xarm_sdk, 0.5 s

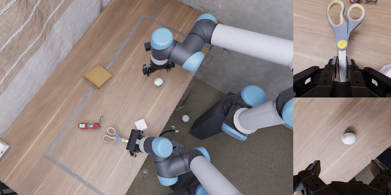R 445 -125 233, -1 -1 -100, -70 -71 1, 85. L 407 215 73, 52 14 -84, 25 -97 -1, 14. Camera 288 256 1132, 15 -26 -95, -87 -50 0
right.set_servo_cartesian([445.1, -124.5, 233.0, 179.6, 0.0, -44.8])
right.set_gripper_position(848)
left.set_servo_cartesian([407.0, 215.3, 73.2, -179.6, -32.4, 14.0])
left.set_gripper_position(144)

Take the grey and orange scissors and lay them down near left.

right.set_servo_cartesian([445.2, -124.7, 232.9, 179.5, 0.0, -44.9])
left.set_servo_cartesian([401.6, 234.4, 63.7, -180.0, -32.8, 17.7])
left.set_gripper_position(0)
